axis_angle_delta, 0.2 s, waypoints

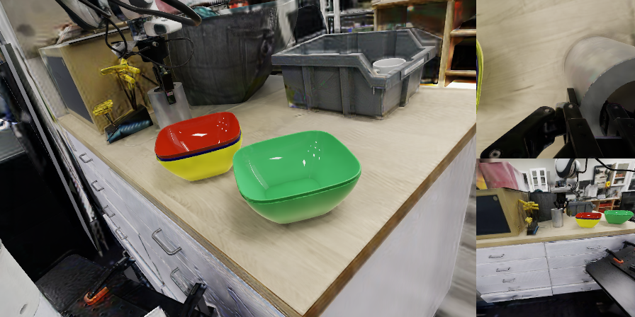R 603 206 132, 1 0 -100, 59 81 0, 22. Camera -14 -418 356, 72 51 -48, 47 -86 -20

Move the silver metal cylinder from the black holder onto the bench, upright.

position: -0.1 -0.1 -0.6; rotation: 0.38 0.93 0.00 0.5; gripper: 5.0
